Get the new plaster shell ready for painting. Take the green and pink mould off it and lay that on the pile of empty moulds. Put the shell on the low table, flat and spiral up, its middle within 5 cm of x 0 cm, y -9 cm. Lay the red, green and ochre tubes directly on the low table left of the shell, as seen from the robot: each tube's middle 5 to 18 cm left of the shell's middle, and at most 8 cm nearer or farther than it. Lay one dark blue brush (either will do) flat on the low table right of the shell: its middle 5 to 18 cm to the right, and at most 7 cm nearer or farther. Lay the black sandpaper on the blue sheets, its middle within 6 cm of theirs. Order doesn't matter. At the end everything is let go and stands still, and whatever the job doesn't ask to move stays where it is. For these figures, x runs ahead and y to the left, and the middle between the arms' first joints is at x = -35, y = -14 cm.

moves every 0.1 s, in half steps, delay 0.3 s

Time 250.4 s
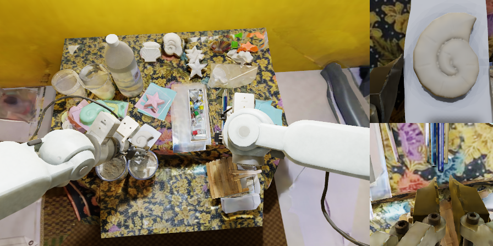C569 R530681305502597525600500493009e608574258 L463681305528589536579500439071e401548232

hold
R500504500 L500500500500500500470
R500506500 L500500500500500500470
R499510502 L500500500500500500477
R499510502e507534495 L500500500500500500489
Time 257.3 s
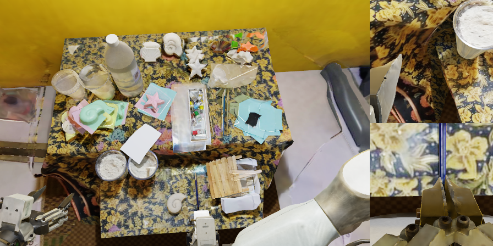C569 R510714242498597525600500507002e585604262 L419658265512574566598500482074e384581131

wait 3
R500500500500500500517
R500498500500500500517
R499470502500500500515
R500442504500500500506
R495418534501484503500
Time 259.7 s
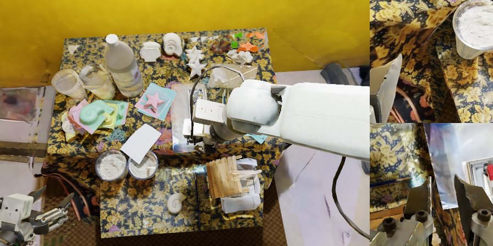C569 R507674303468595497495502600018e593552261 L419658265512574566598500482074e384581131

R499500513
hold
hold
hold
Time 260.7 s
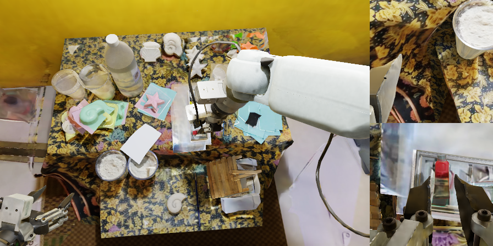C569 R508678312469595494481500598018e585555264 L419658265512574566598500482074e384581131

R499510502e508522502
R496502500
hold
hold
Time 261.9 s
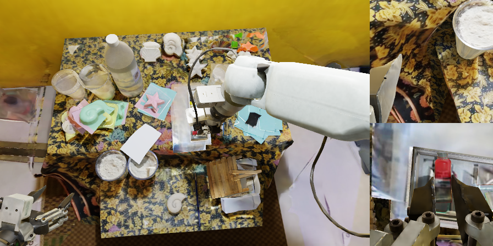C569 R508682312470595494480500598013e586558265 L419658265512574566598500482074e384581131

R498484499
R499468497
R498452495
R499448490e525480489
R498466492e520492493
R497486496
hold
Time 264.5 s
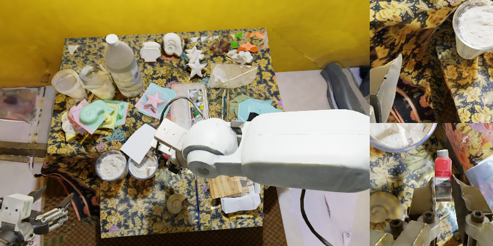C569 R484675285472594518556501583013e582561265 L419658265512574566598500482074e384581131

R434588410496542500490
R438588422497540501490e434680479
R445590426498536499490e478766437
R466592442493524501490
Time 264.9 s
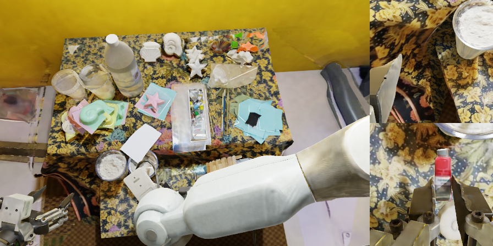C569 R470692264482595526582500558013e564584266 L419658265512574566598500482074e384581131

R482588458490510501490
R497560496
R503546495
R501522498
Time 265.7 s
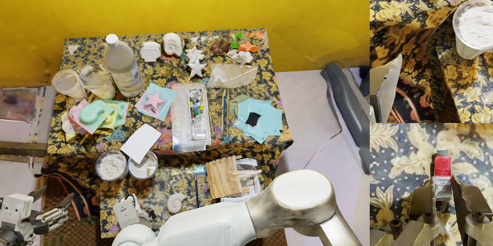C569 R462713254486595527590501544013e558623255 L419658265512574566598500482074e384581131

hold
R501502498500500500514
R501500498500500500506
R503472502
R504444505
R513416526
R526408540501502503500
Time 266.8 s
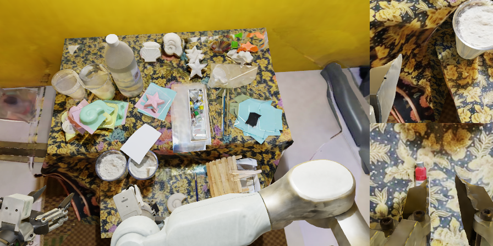C569 R468695261487595527591500542020e566613260 L419658265512574566598500482074e384581131

R561414592502506501500
R566428599502508501500e567420508
R569454610502508501500e561428502
R574472622503508499500
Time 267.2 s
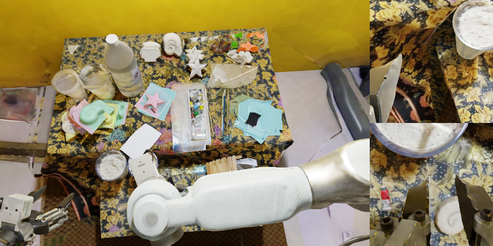C569 R480677278488595528592501539020e578598265 L419658265512574566598500482074e384581131

R577492619499510497500
R575494620500510500500
R574504617500508500500e532474493
R573516615500508500500e522478494
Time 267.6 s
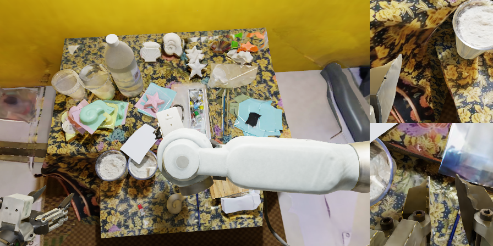C569 R494670300489595528594500535020e590587264 L419658265512574566598500482074e384581131

R559524586501508498500
R545526559501506498500
R519518524
R509510508e499490502
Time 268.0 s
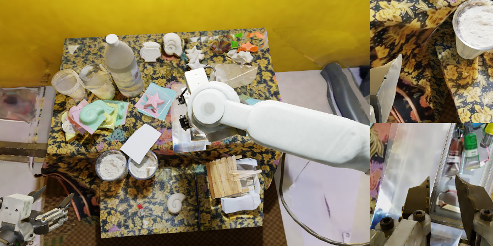C569 R507672322490595530595501531020e595584263 L419658265512574566598500482074e384581131

Re499488502
hold
hold
hold
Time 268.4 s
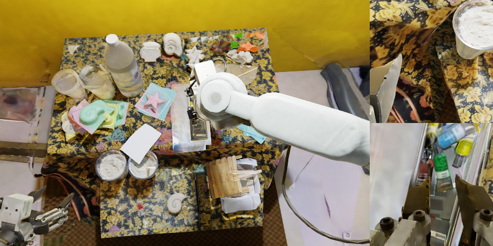C569 R509675325490595529595500530020e595584263 L419658265512574566598500482074e384581131

R500508500500492500500
R502518501500484500500
R507528499498488499500
R507532499e494478503
R504528500e489468508
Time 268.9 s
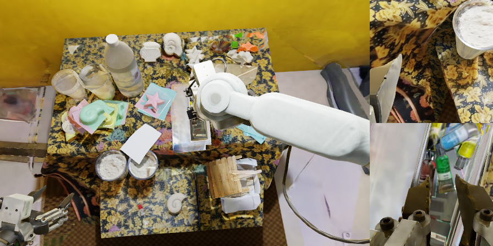C569 R508676325488595529593501536020e595583263 L419658265512574566598500482074e384581131

R507518504
R506514501
R507510499
R506508497e500494500
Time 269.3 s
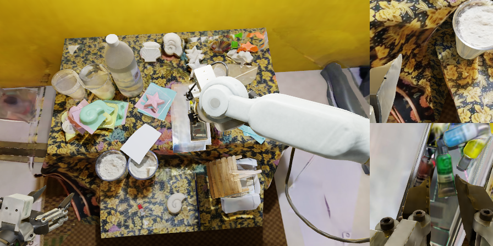C569 R509680325487595528593501538019e594581264 L419658265512574566598500482074e384581131

R506508497e500492500
R506508497
R504506497
hold
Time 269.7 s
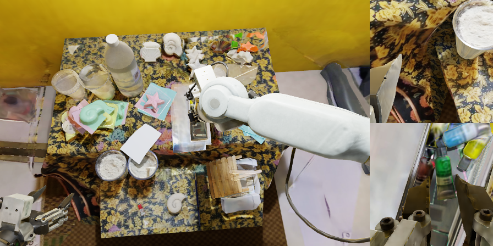C569 R509681325488595528593501538019e594580264 L419658265512574566598500482074e384581131

hold
hold
R499502497500498500488
R499502497500498500488
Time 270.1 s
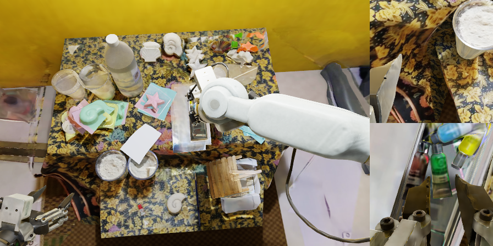C569 R510681325488595528593500538019e594580264 L419658265512574566598500482074e384581131

R501502498500500500492
R501502498500500500494e488466505
R502498492500500500494e491456504
R506494485501498498494
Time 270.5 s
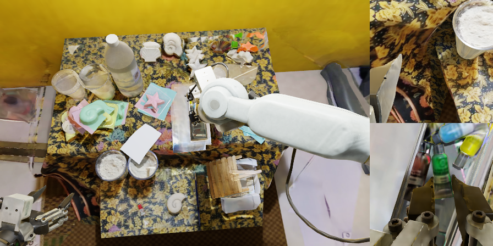C569 R509681325488595528592501538014e593578264 L419658265512574566598500482074e384581131

R502480485
R502470488
R500458491e501456498
R500454491e499452497
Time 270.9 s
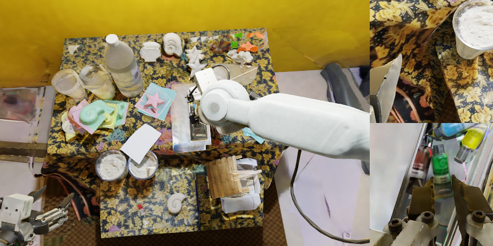C569 R510680323488595528592501538014e593572264 L419658265512574566598500482074e384581131

R501470498
R501492498
R504502497
hold
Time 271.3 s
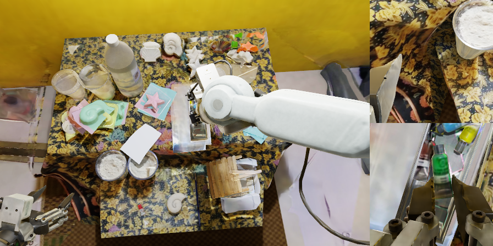C569 R509672322487595529592501538014e594567264 L419658265512574566598500482074e384581131

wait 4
R484500475
R470502451
R443502413500496500490
R430500392
R421500375497492501490
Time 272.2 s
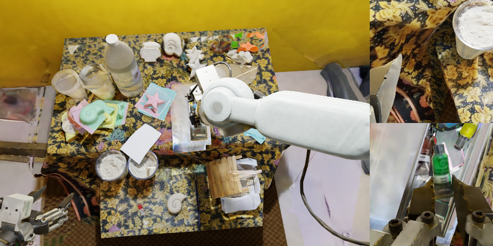C569 R508673317488595529593500537014e593566264 L419658265512574566598500482074e384581131

R423500376499492502490e468544512
R426512378500494500490e463570513
R422526373497494501490
R426550383499492502490
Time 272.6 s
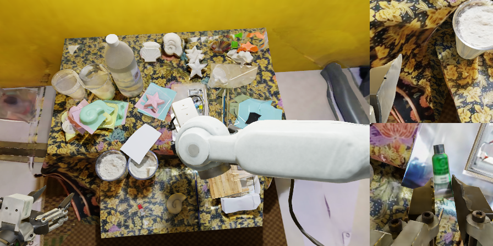C569 R495673296488595529592499539014e586569266 L419658265512574566598500482074e384581131

R434570396499494502490e435584505
R447588399e436600496
R443590401497498501490
R450590414
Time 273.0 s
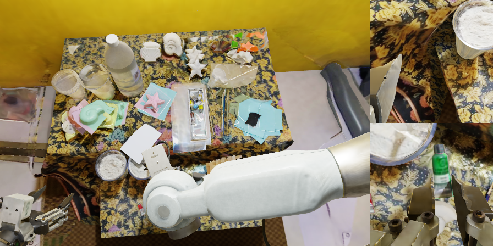C569 R481682274487595529591499542014e574582268 L419658265512574566598500482074e384581131

R456594423498496499490
R474588453e469588473
R488582477e493588471
R498564492
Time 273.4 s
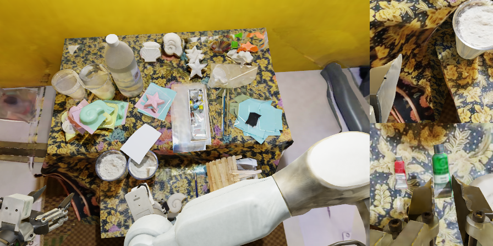C569 R471700256486595528590500544014e563599265 L419658265512574566598500482074e384581131

R499544497
R497520501
R499506502e507516492
R497500501e506514494
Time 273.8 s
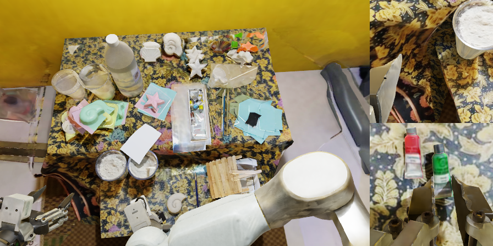C569 R469713253486595527590500544014e560611261 L419658265512574566598500482074e384581131

hold
hold
hold
R497498501500500500514
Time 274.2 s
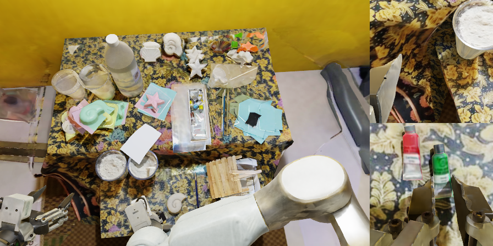C569 R470714253486595527590500544014e560613261 L419658265512574566598500482074e384581131

R497498501500500500506
R500470504
R502440505e519492504
R507412529501506503500e533478511
R514404545501510503500
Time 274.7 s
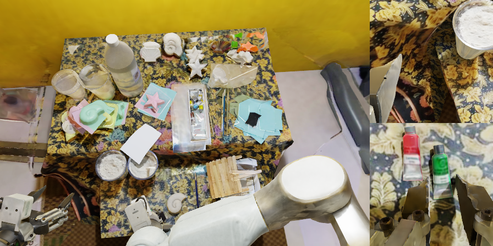C569 R470712253487595527590500544020e561612261 L419658265512574566598500482074e384581131

R528398573503514502500
R533396585503518502500
R539396593503520502500
R537396594503520504500e543414517
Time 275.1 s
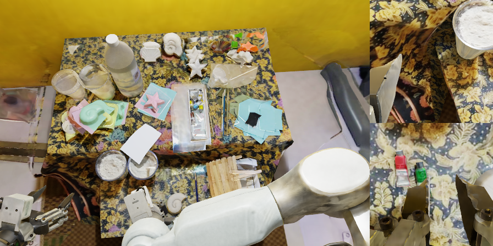C569 R474695261489595528592500538020e568605264 L419658265512574566598500482074e384581131

R544416605503520502500e545414514
R547430621506518501500
R556462625502516501500
R557480631502516501500
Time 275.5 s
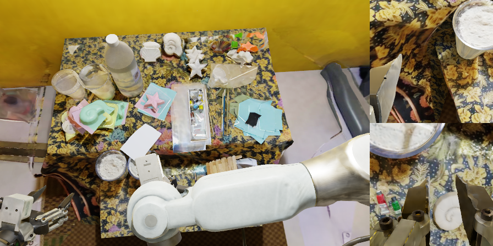C569 R482676280492595531597500525020e577593266 L419658265512574566598500482074e384581131

R561492633503516499500
R559492632502516501500
R560492635502516501500
R561492636502516501500
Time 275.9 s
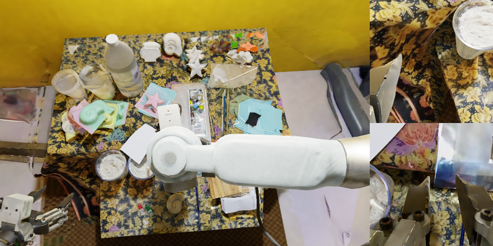C569 R493671304495595532599500516020e584586266 L419658265512574566598500482074e384581131

R560502630502516501500
R559512627503516499500
R546522594503512499500
R531528563500508500500e483522502
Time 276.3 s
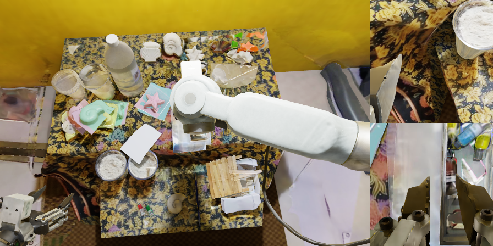C569 R505671330497594533600501506020e586585266 L419658265512574566598500482074e384581131

R516520529
R503506511
R496498503
R496498500
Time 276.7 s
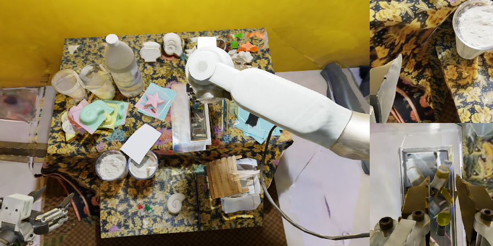C569 R512675344500594534600500501020e583587266 L419658265512574566598500482074e384581131

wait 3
R498500499500506500500
R497502498500512500500
R497504498497514501500
R499506497497512501500
R500504500498514499500
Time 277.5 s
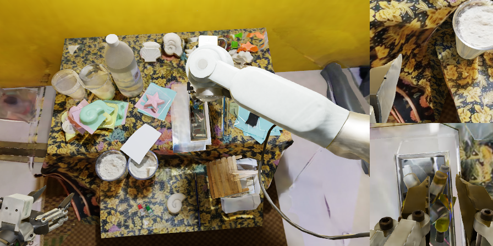C569 R511675344501594534600500496020e582588266 L419658265512574566598500482074e384581131

R499506497496514500500
R497504498497512501500
R502504501498514499500
R499506497497514501500
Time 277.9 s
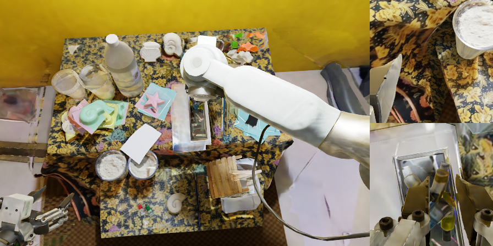C569 R511676343504595532599500487020e579589267 L419658265512574566598500482074e384581131

R497506498497514501500
R503506499498514499500
R499506497497514501500
R499506497497514501500e485520498
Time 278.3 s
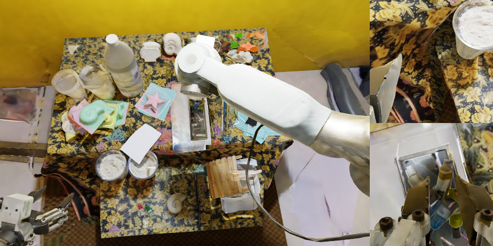C569 R511677343507595530597500477020e576590267 L419658265512574566598500482074e384581131

R501504498497514501500e483520497
R497506496497514501500
R498504499496514500500
R497506498496512500500
